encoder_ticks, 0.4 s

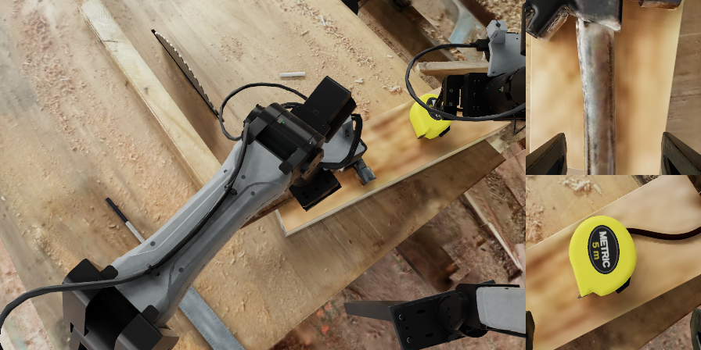R joints -14 86 76 -59 0 0, 328 -394 175, 35 -9 -93, -25 -97 0, 97. L joints -53 129 122 -67 7 17, 281 -106 121, 6 -29 -96, -95 -31 3, 61. Camera 106 19 701, 33 -8 -94, -24 -97 0
1885,3023,2913,1375,2047,2051,97,1440,3516,3436,1283,2128,2241,61

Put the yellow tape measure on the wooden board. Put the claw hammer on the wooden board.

1885,3023,2913,1375,2047,2051,98,1452,3470,3437,1261,2129,2253,61
